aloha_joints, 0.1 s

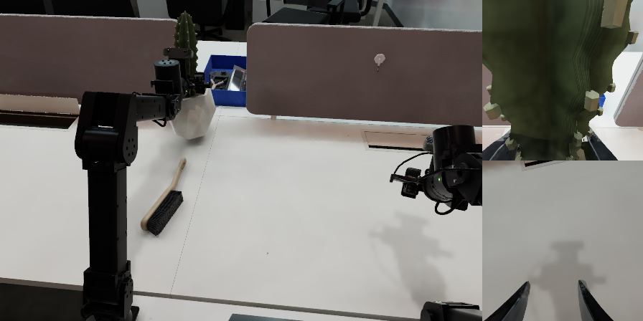R joints 4 55 49 -44 12 15, 272 -316 168, 61 -16 -78, -25 -97 0, 50. L joints -3 118 90 21 -2 1, 633 284 225, 99 -1 -17, -1 -100 1, 59. Camera -276 26 698, 75 8 -65, 11 -99 0
[-0.044, 2.063, 1.573, 0.373, -0.032, 0.012, 0.67, 0.074, 0.954, 0.847, -0.768, 0.216, 0.267, 0.56]

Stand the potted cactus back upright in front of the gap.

[-0.108, 2.089, 1.663, 0.439, 0.001, 0.028, 0.21, 0.074, 0.954, 0.847, -0.768, 0.216, 0.267, 0.57]
